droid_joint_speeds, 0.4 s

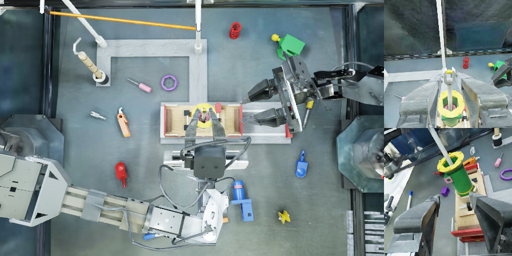R joints -42 -7 56 108 57 -115, 93 -100 173, -23 94 -24, 90 11 -42, 39. L joints -15 31 -21 71 102 -104, 75 -10 261, 97 1 -26, 1 -100 0, 15. Camera -3 4 857, 8 2 -100, 1 -100 -2

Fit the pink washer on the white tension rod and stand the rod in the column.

[0.00, 0.00, 0.00, 0.00, 0.00, 0.00, 0.32, 0.00, 0.05, 0.13, -0.04, -0.05, -0.17, 1.00]
